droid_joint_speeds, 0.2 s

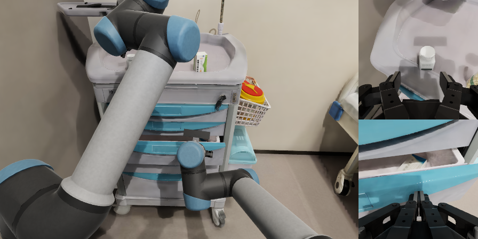R joints -168 -89 115 -163 -107 14, 575 -66 649, 75 -13 -65, -18 -98 0, 1. L joints -215 -74 30 -70 -48 -56, 635 166 1034, 63 37 -68, 50 -86 0, 58. Camera -104 -12 1270, 83 3 -56, 3 -100 0

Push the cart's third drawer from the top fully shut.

[-0.01, 0.08, -0.08, 0.00, 0.01, -0.01, 1.00, 0.00, 0.00, 0.00, 0.00, 0.00, 0.00, 0.32]
